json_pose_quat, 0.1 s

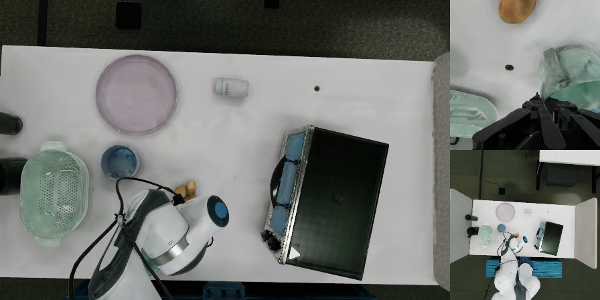R 265 275 79, -36 62 -70, -87 -50 0, 5. Camera 504 28 935, 4 -2 -100, 2 -100 3
{"arm": {"position": [0.265, 0.275, 0.079], "rotation": [0.194, -0.797, 0.463, 0.336], "gripper": 0.005}}

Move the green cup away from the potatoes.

{"arm": {"position": [0.265, 0.274, 0.079], "rotation": [0.191, -0.799, 0.461, 0.335], "gripper": 0.043}}
